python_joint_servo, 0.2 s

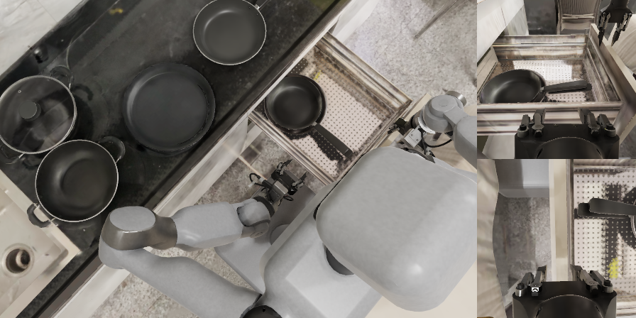R joints -151 63 82 124 -36 19 -54, -13 -481 252, 4 0 -100, 100 0 4, 41. L joints 159 78 -70 -121 -69 -5 -29, 160 -183 279, -1 -80 -60, -100 1 0, 56. Camera 171 96 1491, 12 -13 -98, -74 -67 0
right.servo_j([-2.640, 1.102, 1.433, 2.167, -0.628, 0.339, -0.944])
right.gripper.move(0.041)
left.servo_j([2.783, 1.353, -1.224, -2.120, -1.202, -0.082, -0.508])
left.gripper.move(0.056)

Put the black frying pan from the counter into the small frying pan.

right.servo_j([-2.650, 1.109, 1.449, 2.177, -0.616, 0.345, -0.949])
right.gripper.move(0.042)
